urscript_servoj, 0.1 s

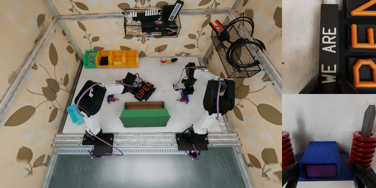R joints 0 105 73 -56 0 -90, 334 -305 62, 3 0 -100, 100 1 3, 62. L joints -32 111 62 -9 4 4, 379 61 33, 43 -32 -84, -60 -80 0, 24. Camera -114 -4 840, 49 3 -87, 0 -100 -4
servoj([0.0003, 1.8398, 1.2657, -0.9735, 0.0009, -1.5781]) # right
rq_move(84) # right
servoj([-0.5630, 1.9315, 1.0838, -0.1542, 0.0611, 0.0769]) # left
rq_move(189) # left

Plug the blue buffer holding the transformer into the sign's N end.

servoj([0.0048, 1.8617, 1.2401, -0.9516, 0.0096, -1.5732]) # right
rq_move(85) # right
servoj([-0.5597, 1.8695, 1.1259, -0.2192, 0.0655, 0.0775]) # left
rq_move(255) # left
